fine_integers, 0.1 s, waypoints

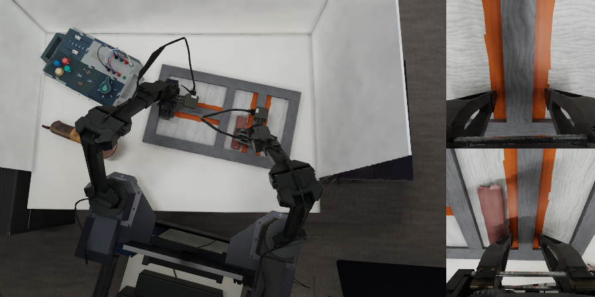R 310 -140 28, 1 1 -100, 1 -100 -1, 52. L 389 202 27, 0 0 -100, -100 0 0, 61. Camera 85 -73 1202, 15 3 -99, 22 -98 0
31041,-14038,2849,-31282,-127,-143,5175,38921,20164,2705,-22236,22153,6,6069

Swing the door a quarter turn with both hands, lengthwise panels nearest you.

30835,-14207,2371,-31355,-134,-44,5272,38459,20296,2136,-22334,22200,255,6106
